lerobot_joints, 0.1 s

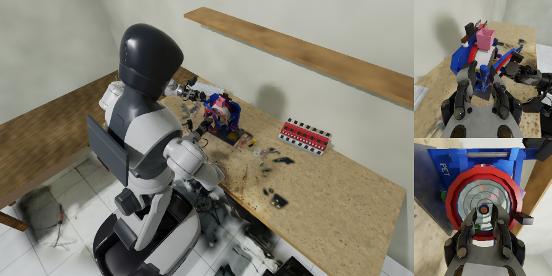R joints -57 -79 11 -80 -155 14 65, 462 45 164, 99 13 1, -1 0 100, 32. L joints 43 -37 -36 -81 39 -41 9, 515 151 267, 44 -88 -16, -90 -44 1, 24. Camera -269 -590 1164, 47 43 -77, 67 -74 0
{"right_j1.pos": -56.7, "right_j2.pos": -79.2, "right_j3.pos": 10.6, "right_j4.pos": -80.3, "right_j5.pos": -154.8, "right_j6.pos": 13.6, "right_j7.pos": 64.9, "right_grip.pos": 26, "left_j1.pos": 43.2, "left_j2.pos": -37.4, "left_j3.pos": -36.4, "left_j4.pos": -81.2, "left_j5.pos": 38.6, "left_j6.pos": -40.9, "left_j7.pos": 9.0, "left_grip.pos": 20}

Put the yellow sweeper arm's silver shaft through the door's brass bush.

{"right_j1.pos": -57.7, "right_j2.pos": -78.3, "right_j3.pos": 10.0, "right_j4.pos": -82.2, "right_j5.pos": -155.8, "right_j6.pos": 13.3, "right_j7.pos": 66.2, "right_grip.pos": 26, "left_j1.pos": 43.9, "left_j2.pos": -35.6, "left_j3.pos": -36.7, "left_j4.pos": -81.9, "left_j5.pos": 38.5, "left_j6.pos": -41.6, "left_j7.pos": 10.4, "left_grip.pos": 21}
